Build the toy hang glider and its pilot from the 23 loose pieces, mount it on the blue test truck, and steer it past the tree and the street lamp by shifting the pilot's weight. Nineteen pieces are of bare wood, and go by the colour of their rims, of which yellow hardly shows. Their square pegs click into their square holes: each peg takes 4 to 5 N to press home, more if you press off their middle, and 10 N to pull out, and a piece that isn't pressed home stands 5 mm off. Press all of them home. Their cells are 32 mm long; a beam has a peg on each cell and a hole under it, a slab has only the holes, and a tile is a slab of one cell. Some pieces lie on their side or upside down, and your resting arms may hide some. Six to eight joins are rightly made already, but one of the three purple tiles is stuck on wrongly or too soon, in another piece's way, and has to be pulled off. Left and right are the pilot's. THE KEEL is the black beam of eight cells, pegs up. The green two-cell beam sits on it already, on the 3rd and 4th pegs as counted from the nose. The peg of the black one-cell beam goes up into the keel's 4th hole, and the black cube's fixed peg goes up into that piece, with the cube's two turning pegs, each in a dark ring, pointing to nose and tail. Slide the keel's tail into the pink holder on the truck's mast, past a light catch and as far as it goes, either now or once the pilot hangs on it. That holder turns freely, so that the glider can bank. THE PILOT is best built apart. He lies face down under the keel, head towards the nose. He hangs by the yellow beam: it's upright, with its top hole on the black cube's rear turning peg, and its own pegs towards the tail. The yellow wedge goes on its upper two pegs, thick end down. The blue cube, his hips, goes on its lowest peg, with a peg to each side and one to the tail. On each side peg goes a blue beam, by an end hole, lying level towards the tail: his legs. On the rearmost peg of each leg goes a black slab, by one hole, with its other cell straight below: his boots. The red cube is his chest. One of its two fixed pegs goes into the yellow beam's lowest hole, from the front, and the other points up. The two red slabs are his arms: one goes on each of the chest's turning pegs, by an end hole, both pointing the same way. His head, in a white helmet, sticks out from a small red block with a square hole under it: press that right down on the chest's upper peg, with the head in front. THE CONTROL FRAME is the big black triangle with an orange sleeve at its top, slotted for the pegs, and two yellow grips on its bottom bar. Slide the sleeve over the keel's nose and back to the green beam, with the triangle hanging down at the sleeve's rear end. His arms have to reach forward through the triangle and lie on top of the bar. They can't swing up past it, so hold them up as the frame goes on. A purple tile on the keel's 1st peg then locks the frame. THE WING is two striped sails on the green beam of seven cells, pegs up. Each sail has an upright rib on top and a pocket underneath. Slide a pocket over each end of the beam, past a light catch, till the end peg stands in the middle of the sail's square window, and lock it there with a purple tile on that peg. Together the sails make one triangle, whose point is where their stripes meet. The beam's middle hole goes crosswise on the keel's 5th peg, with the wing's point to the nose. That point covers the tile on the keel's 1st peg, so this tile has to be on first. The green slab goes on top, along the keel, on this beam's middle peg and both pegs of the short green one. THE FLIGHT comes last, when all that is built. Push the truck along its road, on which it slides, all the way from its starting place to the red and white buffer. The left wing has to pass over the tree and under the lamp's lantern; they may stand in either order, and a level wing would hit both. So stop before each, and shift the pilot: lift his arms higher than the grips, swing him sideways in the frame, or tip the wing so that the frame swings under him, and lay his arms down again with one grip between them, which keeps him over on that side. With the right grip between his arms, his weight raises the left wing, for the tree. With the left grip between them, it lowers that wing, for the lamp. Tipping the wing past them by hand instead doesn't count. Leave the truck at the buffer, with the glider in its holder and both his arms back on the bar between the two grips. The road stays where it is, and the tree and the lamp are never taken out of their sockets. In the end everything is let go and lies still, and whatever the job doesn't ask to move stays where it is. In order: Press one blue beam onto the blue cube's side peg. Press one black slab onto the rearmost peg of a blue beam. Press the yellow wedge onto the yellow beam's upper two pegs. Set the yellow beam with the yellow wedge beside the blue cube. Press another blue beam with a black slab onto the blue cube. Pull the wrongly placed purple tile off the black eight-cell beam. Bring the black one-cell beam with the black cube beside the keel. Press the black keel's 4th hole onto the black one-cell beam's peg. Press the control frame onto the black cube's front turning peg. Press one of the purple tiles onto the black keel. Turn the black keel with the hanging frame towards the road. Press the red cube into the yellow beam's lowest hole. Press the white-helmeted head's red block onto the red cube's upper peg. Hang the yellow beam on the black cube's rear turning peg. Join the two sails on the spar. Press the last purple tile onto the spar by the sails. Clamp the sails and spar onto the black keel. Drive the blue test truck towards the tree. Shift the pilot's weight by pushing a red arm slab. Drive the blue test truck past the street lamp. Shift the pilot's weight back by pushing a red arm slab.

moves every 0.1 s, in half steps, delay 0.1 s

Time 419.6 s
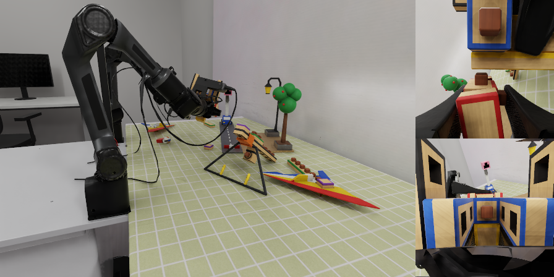C517 R494535456517520596595524478031 L500534468589510455470587460043

L498516500
L498516500
L498516500
L498516500
L498516500
L498516500
L498514500
L498512500
L498510500
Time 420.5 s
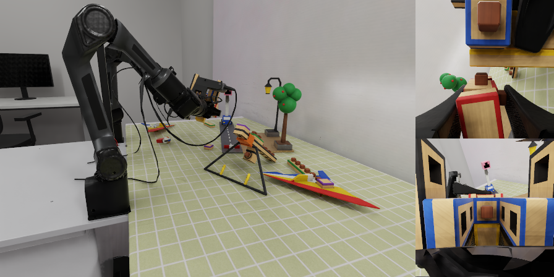C517 R494535456517520597595523478031 L500535468589511455469586460043

L498508500
L500508500
L500506500
L500506500
L500506500
L500506498
L498506498
L498506498
L500506500
L500506500
L498500492
L497494486
L497494488
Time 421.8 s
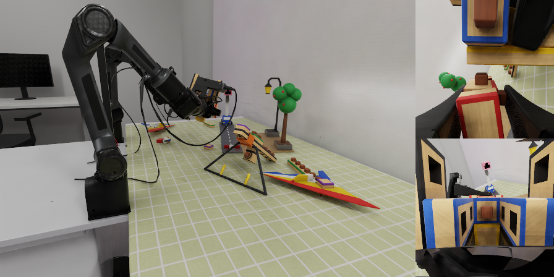C517 R494535456517519597595524479031 L500536468589512456468586460043

L499492490
L498488494
L500486494
L500486496
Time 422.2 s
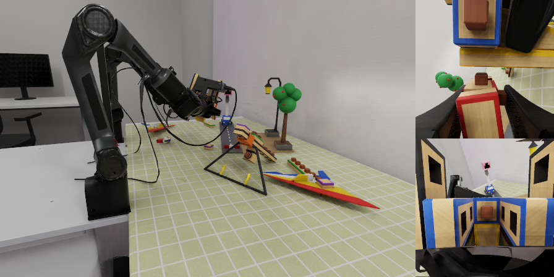C517 R494535456517519597595524479031 L500537468589514456467585460043

L498486494
L500486494
L500486496
L500486496
L500486496
L500486496
L500486496
L500486496
L500486496
L500486496
L500486496
L500486496
L500488496
L500492496
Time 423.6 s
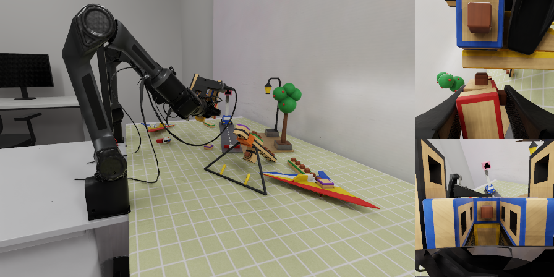C517 R494535456517519597595524479031 L500536467589513456467586460043

L500496496
L500496496
L500496498
L500496498
L500496498
L500496498
L500494496
L498492494500502496490
L500492496
L500494498
